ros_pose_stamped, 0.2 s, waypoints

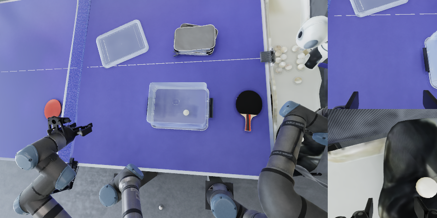R 423 -766 841, -14 -7 -99, -88 45 10, 62. L 377 370 1157, 47 0 -88, -1 -100 0, 88. Camera 306 -200 1943, 18 21 -96, 4 -98 -20
right_pose: {position: {x: 0.4227, y: -0.7656, z: 0.8407}, orientation: {x: 0.522, y: -0.849, z: -0.010, w: 0.079}}
right_gripper: {position: 0.0619}
left_pose: {position: {x: 0.3766, y: 0.3698, z: 1.1572}, orientation: {x: 0.971, y: -0.003, z: 0.241, w: 0.000}}
left_gripper: {position: 0.0876}

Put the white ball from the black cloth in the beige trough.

right_pose: {position: {x: 0.3643, y: -0.7496, z: 0.8518}, orientation: {x: 0.497, y: -0.863, z: -0.055, w: 0.069}}
right_gripper: {position: 0.0618}
